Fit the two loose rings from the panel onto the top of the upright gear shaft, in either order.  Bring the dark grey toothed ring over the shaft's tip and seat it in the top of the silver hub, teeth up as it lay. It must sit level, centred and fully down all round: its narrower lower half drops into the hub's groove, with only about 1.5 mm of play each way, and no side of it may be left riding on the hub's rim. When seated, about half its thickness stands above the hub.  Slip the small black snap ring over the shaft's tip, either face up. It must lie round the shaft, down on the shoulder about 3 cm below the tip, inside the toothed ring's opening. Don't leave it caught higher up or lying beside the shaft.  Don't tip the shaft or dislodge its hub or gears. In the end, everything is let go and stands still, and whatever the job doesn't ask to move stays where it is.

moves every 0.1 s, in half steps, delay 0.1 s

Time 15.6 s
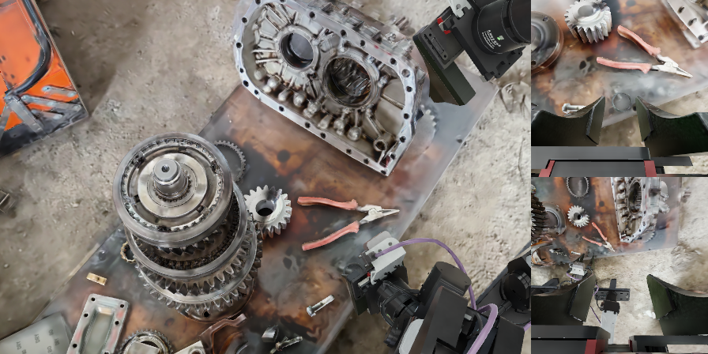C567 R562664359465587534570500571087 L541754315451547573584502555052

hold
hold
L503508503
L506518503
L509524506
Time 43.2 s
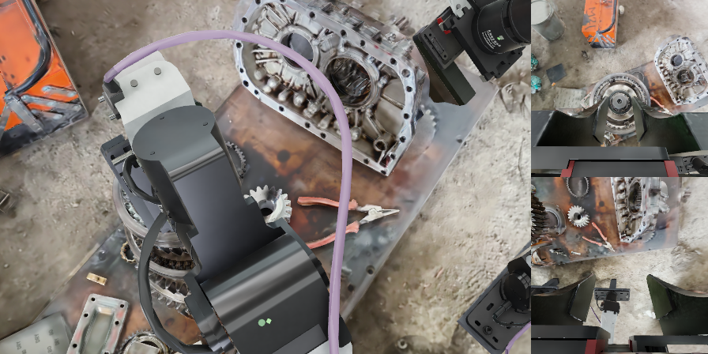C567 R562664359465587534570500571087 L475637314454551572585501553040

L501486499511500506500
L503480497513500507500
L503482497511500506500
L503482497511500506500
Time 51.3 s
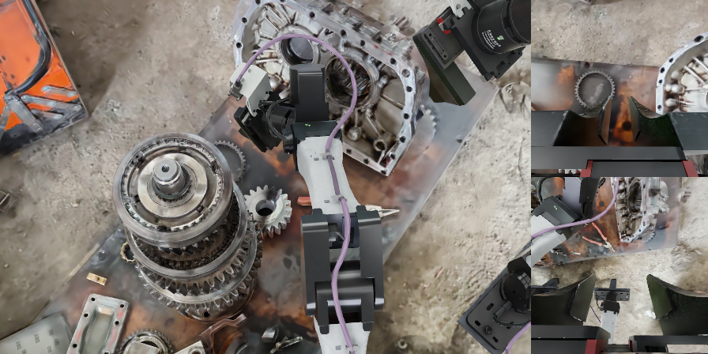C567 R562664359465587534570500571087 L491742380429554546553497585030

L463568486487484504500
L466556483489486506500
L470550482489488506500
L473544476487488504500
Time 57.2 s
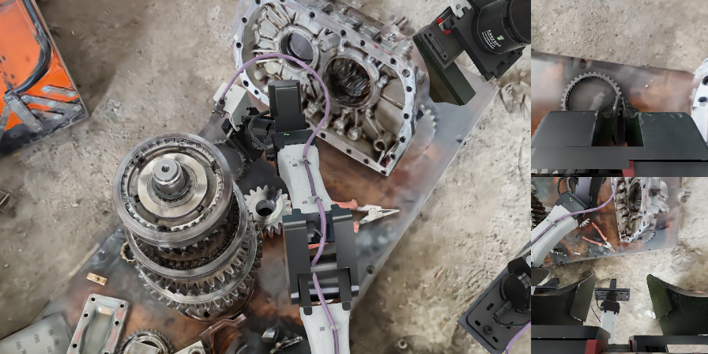C567 R562664359465587534570500571087 L482762382425554538546502589007

L500504497499500499494
L500504497
L500504497
L500504497
L500504497
L500504497
L500504497
L500504497
L500504497
L500504497
L500504497
L500504497
L500504497
L500504497
L500504497
hold
L500504497
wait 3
L500502497
hold
hold
L500498497
L500496497
L500490497
L500486500
L500480500
L500474500
L500468500
L500464500
L500464500
L500466500
L500466500
L501466501
L501466501
L501466501
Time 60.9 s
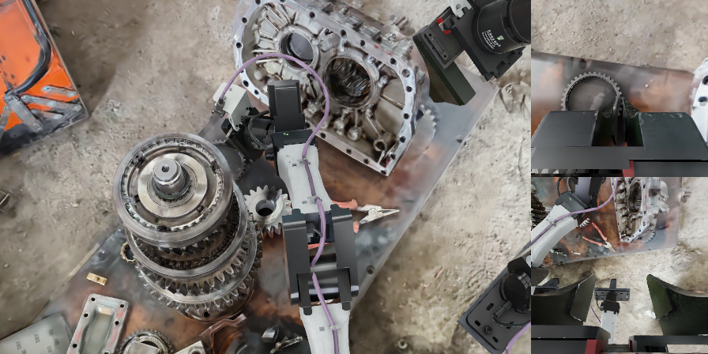C567 R562664359465587534570500571087 L482762382425555538546503589007

L500466503
L500466506
L499470510507498504494
L499470513509498506494
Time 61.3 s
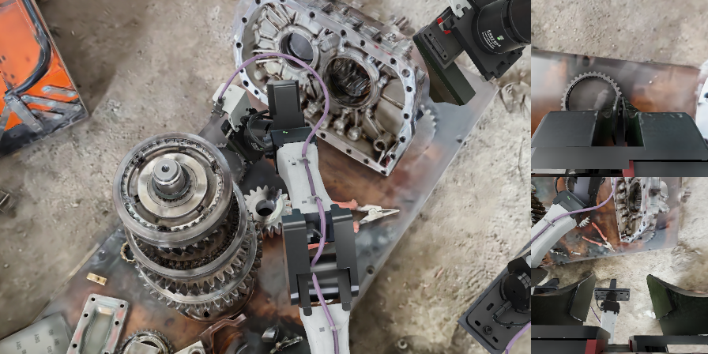C567 R562664359465587534570500571087 L482762380426557536547506588007

L497472514510498504494
L497472514510498504494
L497476511509498506494
L497484511507498504494
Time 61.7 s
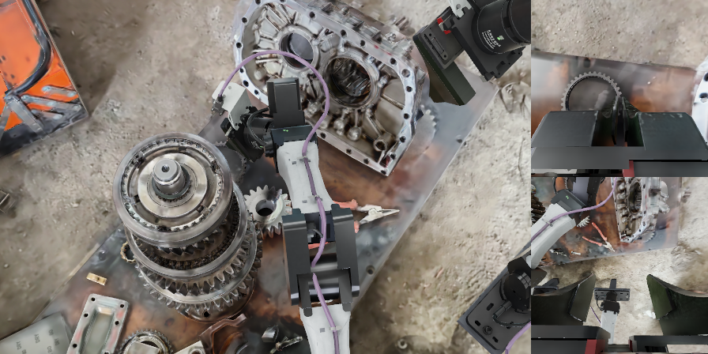C567 R562664359465587534570500571087 L482760380426557536547505588007

L497494509504498504494
L500498506
L500500506
L500500506
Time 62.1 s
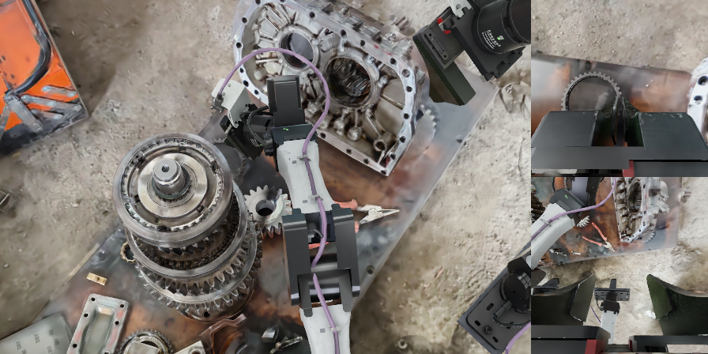C567 R562664359465587534570500571087 L482758381425556536546504589007

L500502506
L501502504
L500504503
L500508500
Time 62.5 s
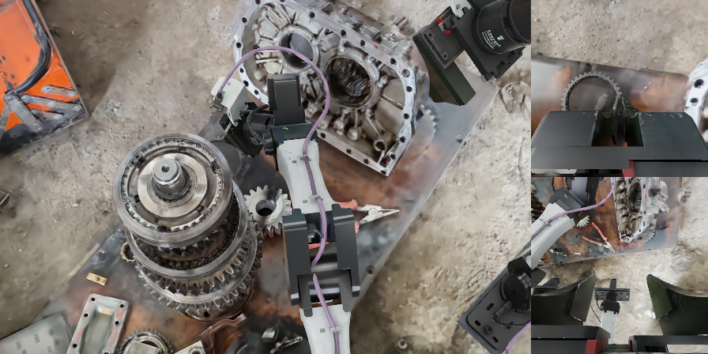C567 R562664359465587534570500571087 L481757382425554537546503589007

L500512497
L503512497
L501514496
L501514496
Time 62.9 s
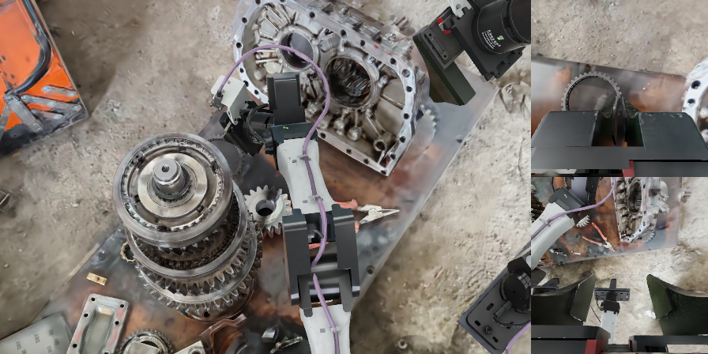C567 R562664359465587534570500571087 L481756382425554537546503589007

L501506496
L501498496
L501482496
L501466496
L508442491499504499494
L515420487499506499494
L534396477499514499494
L549376476501524499494
L579366468501536499494
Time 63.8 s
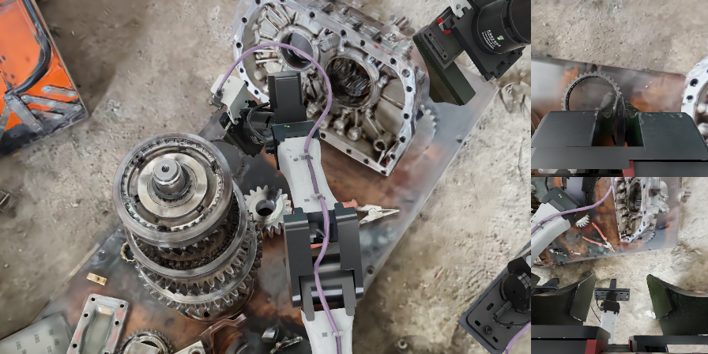C567 R562664359465587534570500571087 L481752379425555536546504589007

L600364472504546499494
L610366468507552499494
L609368466507554499494
L599368459506554497494
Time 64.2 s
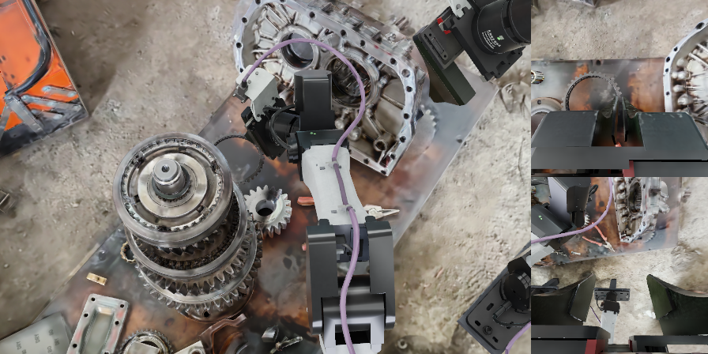C567 R562664359465587534570500571087 L495732371433555549562505579007

L589368455506554497494
L580368447504552499494
L577370441504552499494
L573372437503552500494
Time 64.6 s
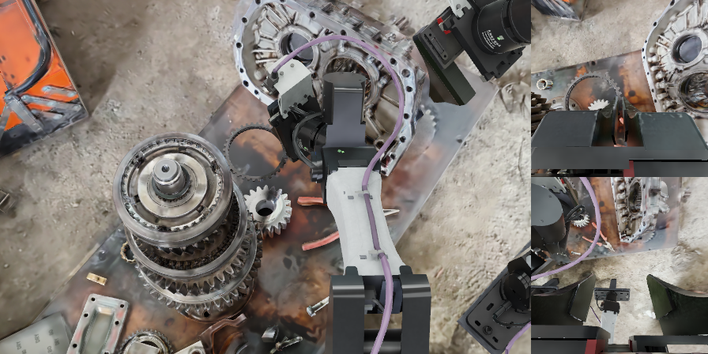C567 R562664359465587534570500571087 L506712364445554564577502564007

L573378429499552501494
L567386420493552501494
L564394415490552502494
L560398410490550502494
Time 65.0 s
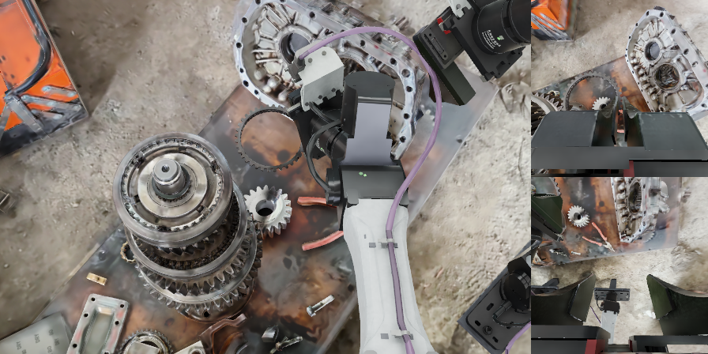C567 R562664359465587534570500571087 L514688356459548577588499548007

L560398410490550502494
L557390413493548501494
L556374417497546503494
L549364419501544501494
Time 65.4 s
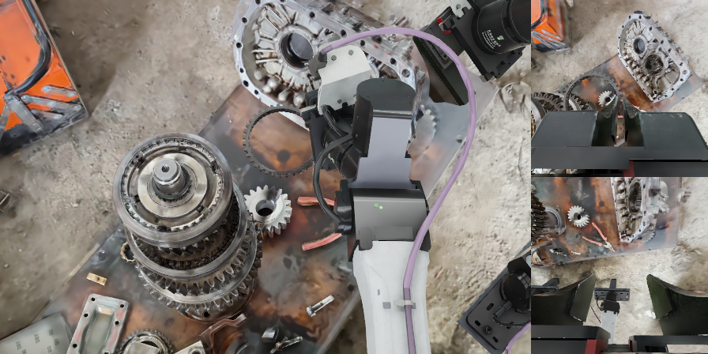C567 R562664359465587534570500571087 L519671345471549582595501533007

L544364418503540503494
L530368421503534503494
L518374422503528503494
L499378424506518503494
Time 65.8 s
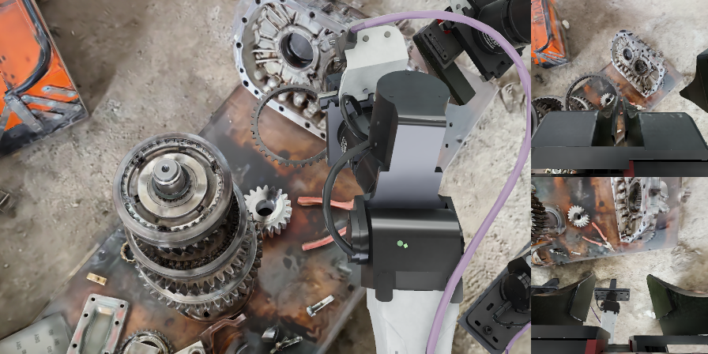C567 R562664359465587534570500571087 L523646336482543588598501520007

L480386427506510503494
L443414430501498501494
L419442437496490501494
L403492453484484499494
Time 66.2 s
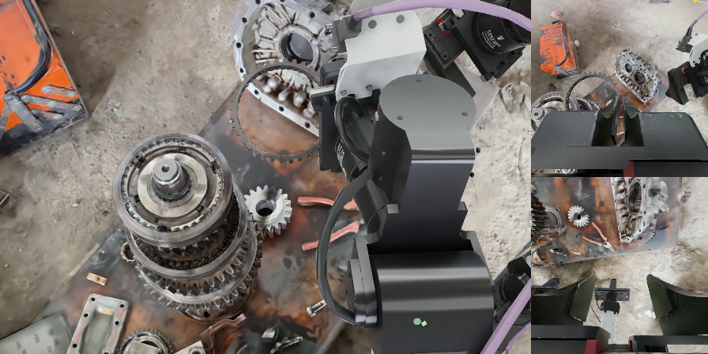C567 R562664359465587534570500571087 L516622326478532592597500523007

L405524466479484496494
L414546480476488493494
L424552487477492492494
L439552493480498492494
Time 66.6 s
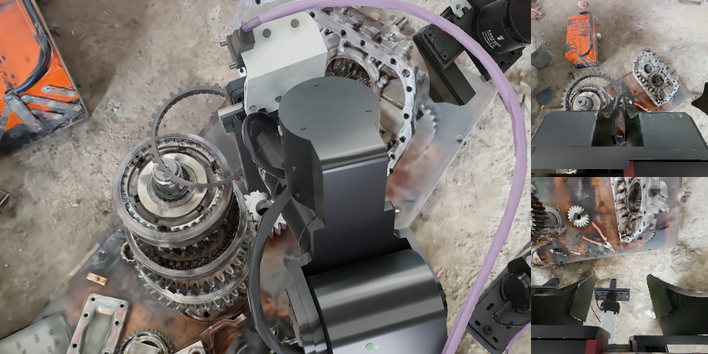C567 R562664359465587534570500571087 L498621321464537586592501538007

L452550498483500492494
L475554500484506493494
L492558503484510490494
L504562507484512490494
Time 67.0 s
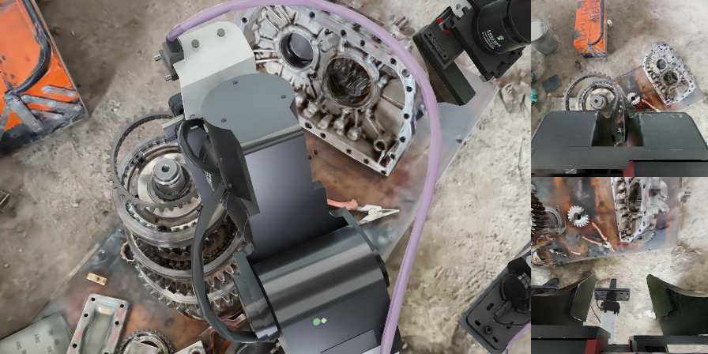C567 R562664359465587534570500571087 L486627319458545579589501546007

L510550504490512490494
L511538503493512493494
L511524500499512496494
L513506498504510499494
